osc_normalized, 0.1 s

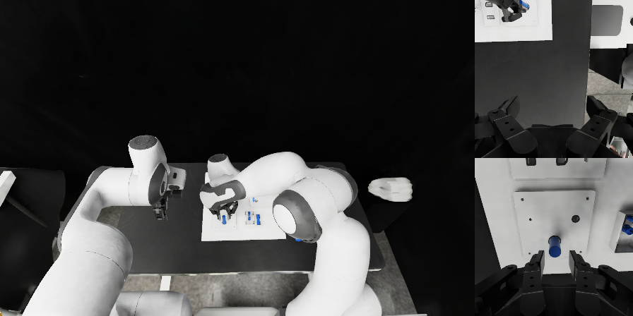R 415 49 72, -23 -6 -97, 2 -100 5, 32. L 331 247 307, -2 1 -100, -100 1 2, 85. Camera -111 21 1093, 65 -3 -76, -2 -100 2

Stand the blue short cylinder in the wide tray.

[0.000, 0.000, -0.002, 0.000, 0.000, 0.000, 0.24, 0.000, 0.000, 0.000, 0.000, 0.000, 0.000, -1.00]
